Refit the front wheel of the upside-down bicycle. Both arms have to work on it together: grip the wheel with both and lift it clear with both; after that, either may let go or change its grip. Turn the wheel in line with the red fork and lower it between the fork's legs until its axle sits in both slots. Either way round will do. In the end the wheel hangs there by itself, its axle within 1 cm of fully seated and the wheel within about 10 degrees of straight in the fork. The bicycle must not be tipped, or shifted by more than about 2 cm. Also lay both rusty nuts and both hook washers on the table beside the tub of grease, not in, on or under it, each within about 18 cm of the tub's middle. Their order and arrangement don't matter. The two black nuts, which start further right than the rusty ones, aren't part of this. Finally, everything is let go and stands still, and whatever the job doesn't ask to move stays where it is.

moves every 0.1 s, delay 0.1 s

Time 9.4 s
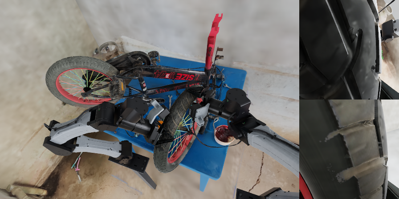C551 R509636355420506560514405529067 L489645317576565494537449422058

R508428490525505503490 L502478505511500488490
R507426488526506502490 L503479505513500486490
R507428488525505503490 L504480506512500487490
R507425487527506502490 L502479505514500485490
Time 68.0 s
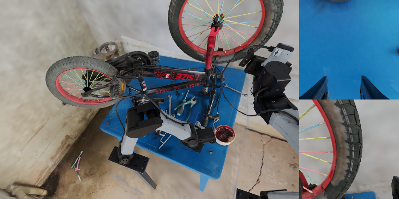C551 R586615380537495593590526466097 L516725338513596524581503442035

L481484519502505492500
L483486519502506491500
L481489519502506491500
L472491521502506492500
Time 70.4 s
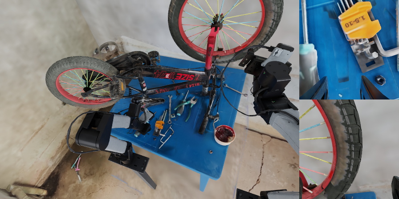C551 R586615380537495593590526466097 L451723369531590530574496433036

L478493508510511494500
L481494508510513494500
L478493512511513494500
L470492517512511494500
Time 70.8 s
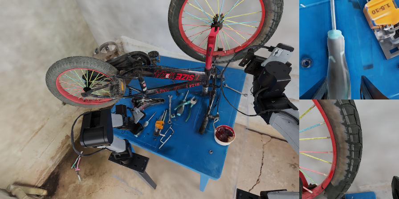C551 R586615380537495593590526466097 L440724371536588532573496432036

L479491517512511495500
L481494518513513495500
L480498520512513494500
L474501522512511493500
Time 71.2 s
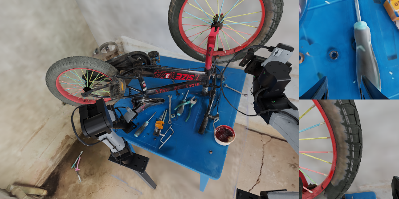C551 R586615380537495593590526466097 L430725376541584535569497428036

L480498520512510495500
L488500518511510496500
L495502516509509496500
L496505515506507496500
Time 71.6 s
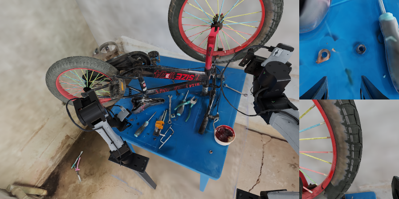C551 R586615380537495593590526466097 L423727383546581537564499423036

L495504514506505496500
L496501513506504497500
L497500511506503497500
L498499510506502497500
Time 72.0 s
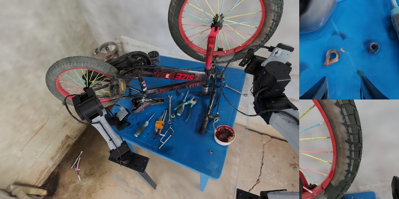C551 R586615380537495593590526466097 L421731386548580536561499421036

L498499510505502496500
L497499510505502497500
L497498511505502497500
L499497507505501497500
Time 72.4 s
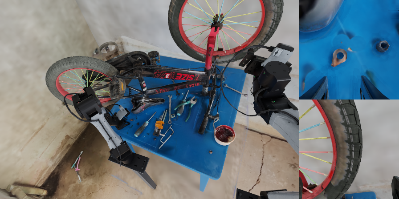C551 R586615380537495593590526466097 L419732388549580536560499420036

L501496504504501496500
L503495502504500496500
L503494503504501497500
L503494502504500497500
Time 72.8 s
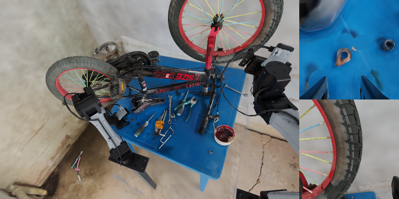C551 R586615380537495593590526466097 L418733389549580536560499420036

L503494502504500497500
L503494502504500497500
L502496502503500498500
L502497501
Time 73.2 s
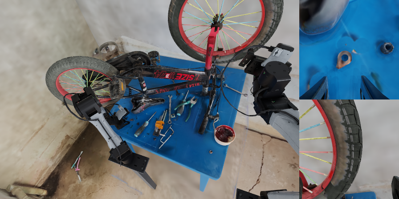C551 R586615380537495593590526466097 L419732389551577538560500420036

L501498500
hold
hold
L498498501
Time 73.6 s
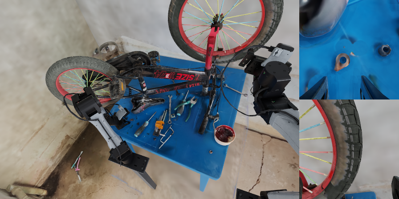C551 R586615380537495593590526466097 L420732389552576538560499420036

L498498501
L498498501
hold
hold
hold
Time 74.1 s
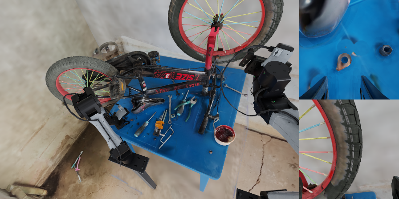C551 R586615380537495593590526466097 L419731389551576539560500420036

hold
L506503505
L510505509
L513507511
L514509510
L511510507
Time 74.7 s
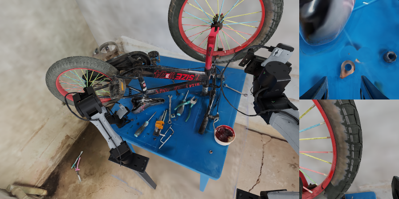C551 R586615380537495593590526466097 L422731392551576540559502419036

L508512503497499499500
L506515501497499499500
L505516499496499499500
L505515499497499499500
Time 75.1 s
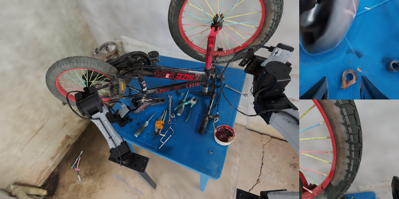C551 R586615380537495593590526466097 L423733394551576540559502420036

L505513499497499500500
L505513499497499500500
L506514498496500500500
L506515497496500499500
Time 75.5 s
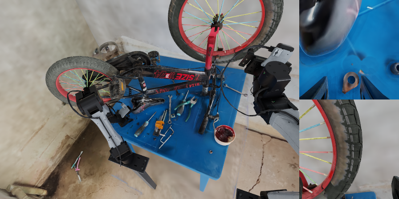C551 R586615380537495593590526466097 L423734395551576541560503420036

L505514496496499499500
L504512497497499500500
L503510498497499500500
L504510497496500500500
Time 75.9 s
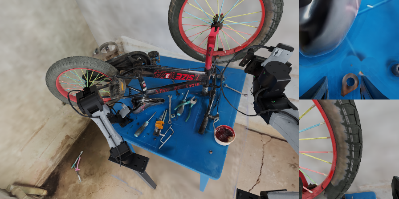C551 R586615380537495593590526466097 L424735395551575541560503420036

L504510496496500500500
L504510496496500500500
L502508497497500500500
L500505499
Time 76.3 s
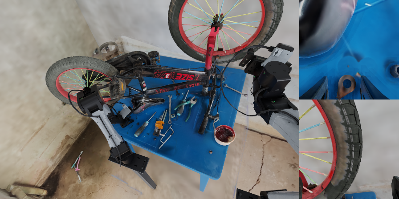C551 R586615380537495593590526466097 L425736394552576539559501420036

L499503500
L499503500
L499503500
L499503499
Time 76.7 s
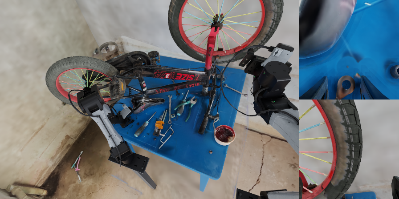C551 R586615380537495593590526466097 L425736394552576539560501420036

L499503498498499501474
L499502498498499501474
L500503497498500501485
L500503497498500501493
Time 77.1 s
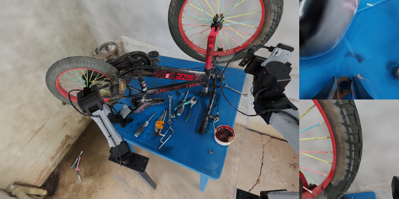C551 R586615380537495593590526466097 L425736395552576540560501420017

L500502497499500501493
L500502497499500501493
L490487490
L481471482
L483471484
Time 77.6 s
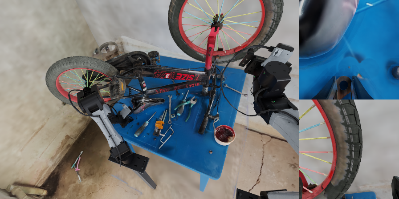C551 R586615380537495593590526466097 L423736392551577538560499420017

L488474492
L498485498502503500490
L502491498501503499490
L501491500502502499490
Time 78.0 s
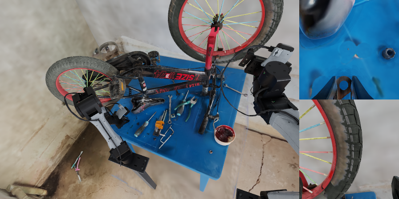C551 R586615380537495593590526466097 L420732390550578538561499421017

L500490502503502500490
L499490504503501500490
L499491505503501500490
L499494504
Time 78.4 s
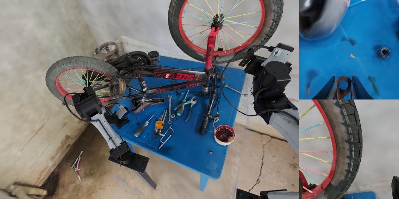C551 R586615380537495593590526466097 L420730390550578537560500420017

L501497502
L502499500
L502499500
hold
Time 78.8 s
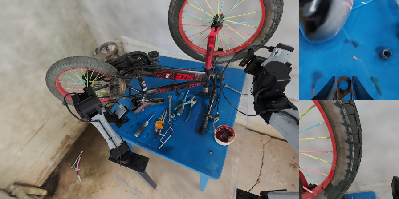C551 R586615380537495593590526466097 L420729390551577538559500420017

hold
hold
L512488486501496500490
L524476472502493500490
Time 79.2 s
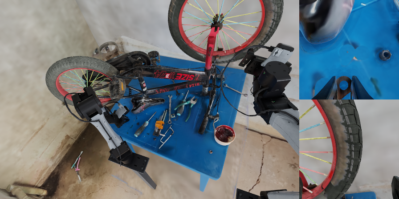C551 R586615380537495593590526466097 L421729390551577539560501420017

L535476470500492500490
L537483481499492501490
L538494488496492500490
L522501492495492501490
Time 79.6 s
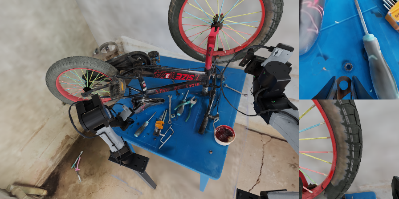C551 R586615380537495593590526466097 L435720380551576541562501421017

L520503496495491502490
L523504498494491503490
L533504495494492504490
L520504499495491504490
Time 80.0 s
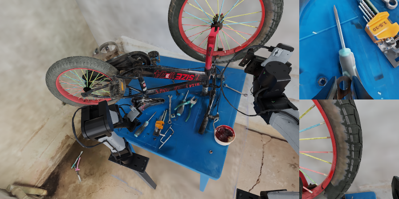C551 R586615380537495593590526466097 L446720375550578537561497421017

L518504502496489504490
L521505503496488504490
L532505500496490504490
L519503504498489504490
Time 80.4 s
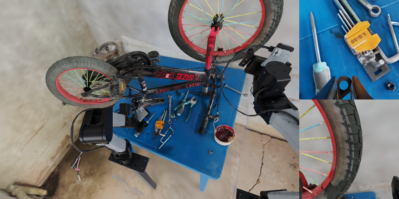C551 R586615380537495593590526466097 L457721372549581532562494421017

L517503506499487504490
L521503506500487503490
L533502502500489503490
L521502506501489503490
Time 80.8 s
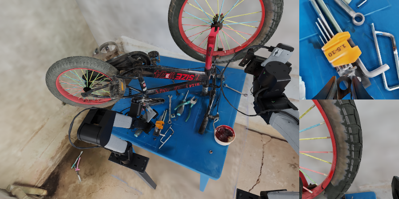C551 R586615380537495593590526466097 L468721369546583530563492423017

L520502507502487502490
L525499509504486502490
L537497505505488501490
L527496510505488500490
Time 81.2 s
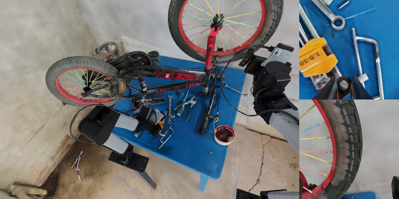C551 R586615380537495593590526466097 L477723364543586528565492424017

L525495511506486499490
L528496507507485499490
L537496500507487499490
L528495506507487499490
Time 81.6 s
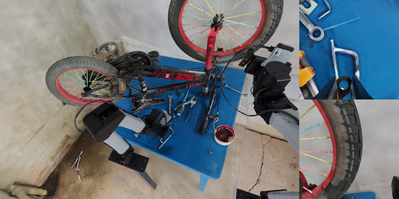C551 R586615380537495593590526466097 L487723360542586530567493426017

L527494507508485498490
L529495504509485498490
L536496496509486498490
L526496502508487498490
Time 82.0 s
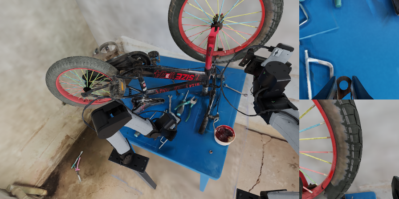C551 R586615380537495593590526466097 L497723355540585534571495429017

L525497503508486497490
L526499500508486498490
L533501494509486499490
L525500497508488499490
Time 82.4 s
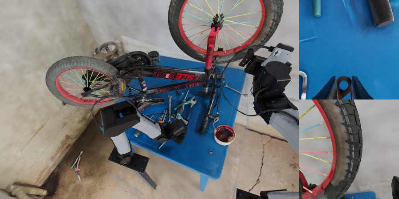C551 R586615380537495593590526466097 L507722350540583539574496433017

L523501500508487499490
L522505499508487500490
L530508495509487500490
L522506497508489500490
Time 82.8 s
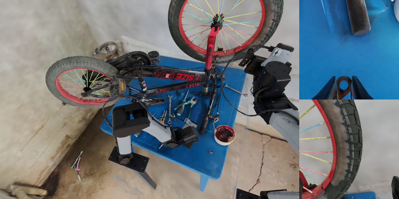C551 R586615380537495593590526466097 L517723345539582543578497437017

L521508500508489499490
L522511501508489500490
L528515499508489500490
L522513498508491500490
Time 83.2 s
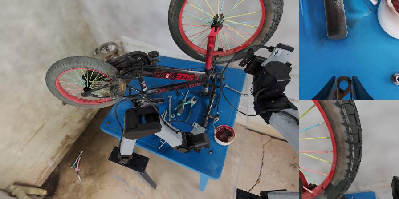C551 R586615380537495593590526466097 L527726341537580546581497441017

L514514502507492500490
L508516506507492501490
L507518508507493501490
L507517506507494500490
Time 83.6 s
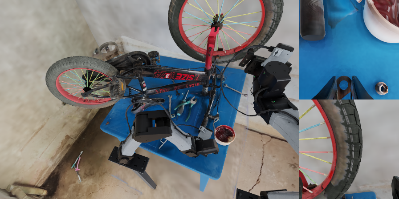C551 R586615380537495593590526466097 L532730339535580548582498443017

L505514506507495500490
L506511507507495499490
L507509507507495499490
L507509507507495499490
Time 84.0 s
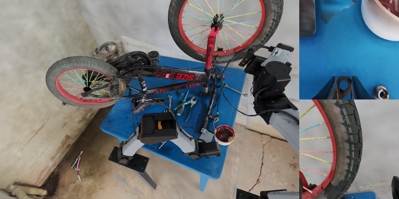C551 R586615380537495593590526466097 L534733338534581548583498444017

L506510507507495499490
L504510507507495499490
L501509507507496500490
L500506508507496500490
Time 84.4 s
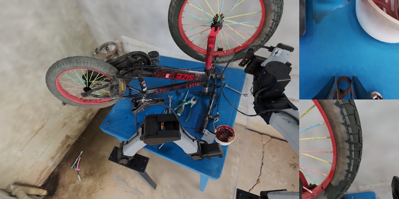C551 R586615380537495593590526466097 L536735338534580549583498445017

L500504509507496499490
L500504509507496499490
L499504509507496499490
L499504509507496499490
L500503508506496499490
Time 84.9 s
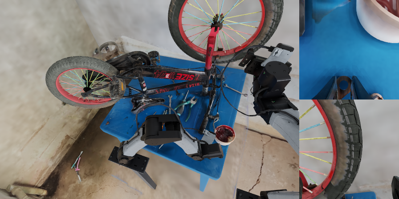C551 R586615380537495593590526466097 L535736338533579551584499446017

L501500506505497499490
L500500504503498500490
L499500502
hold
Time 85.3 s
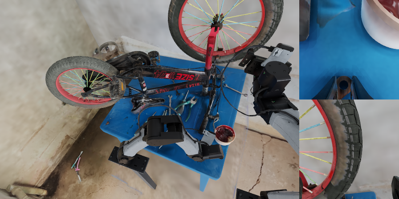C551 R586615380537495593590526466097 L536736340533577555585501448017

hold
hold
hold
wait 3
L499501500499501500514
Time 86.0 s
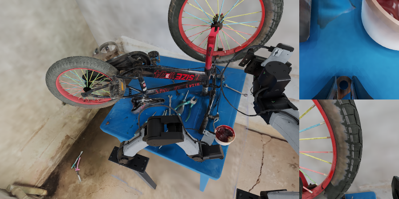C551 R586615380537495593590526466097 L536736340533577555585501448017

L499501500499501500514
L499500500500501500512
hold
hold
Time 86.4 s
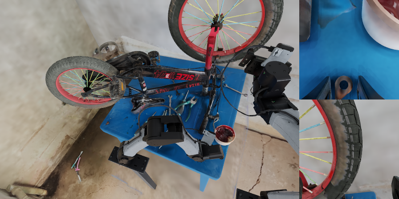C551 R586615380537495593590526466097 L536736340533577555585501448030

hold
L499492500
L499482500
L483470507497500501506
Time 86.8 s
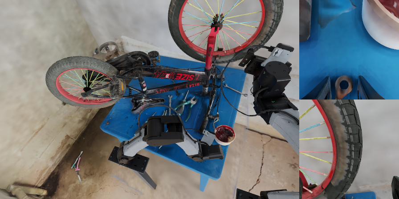C551 R586615380537495593590526466097 L536736340533577555585501448030

L467457514496500502506
L460458518495501501500
L462466521495500500500
L462480519494501502500
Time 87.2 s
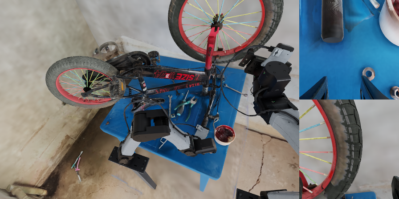C551 R586615380537495593590526466097 L524725345532579553586500448036

L475490510495502502500
L476490510496503501500
L474489512496503500500
L465488517495502500500
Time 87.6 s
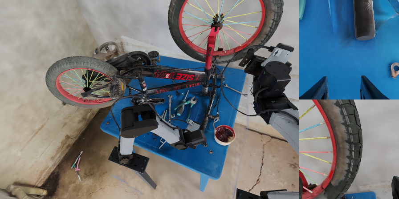C551 R586615380537495593590526466097 L513724349528583549585502447036

L479488514497501498500
L481489512497502498500
L478492512497503498500
L468493515496503499500
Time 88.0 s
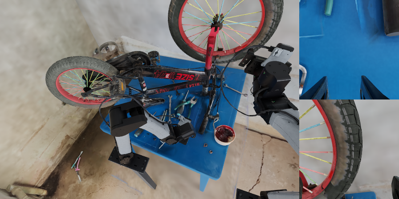C551 R586615380537495593590526466097 L502723354526585546585502448036

L479492514498502497500
L482493512498503497500
L479495512498504497500
L470495516497503497500
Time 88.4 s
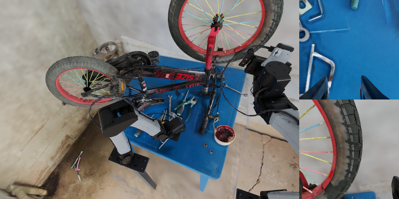C551 R586615380537495593590526466097 L492723358524587543586502448036

L480494513499503497500
L483494512499504497500
L480496512499505497500
L469497516499504497500
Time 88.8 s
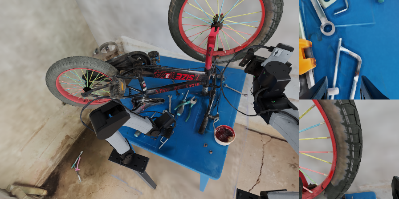C551 R586615380537495593590526466097 L481723363523588541586501449036

L479496512500504497500
L482495511501505496500
L480495512501506496500
L471497516501504496500
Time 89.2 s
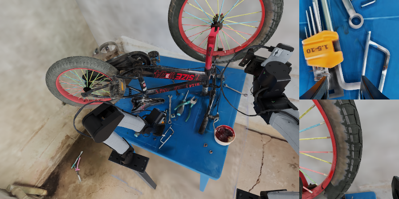C551 R586615380537495593590526466097 L471724367523589539586500450036

L481496512501505497500
L483496511502507497500
L479495512502507496500
L469496515503505496500
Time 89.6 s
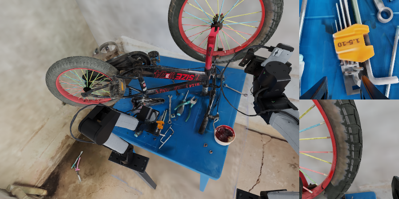C551 R586615380537495593590526466097 L460725371522590538587499451036

L480495511503506497500
L482494509503508497500
L479494511504508496500
L468495513504505496500
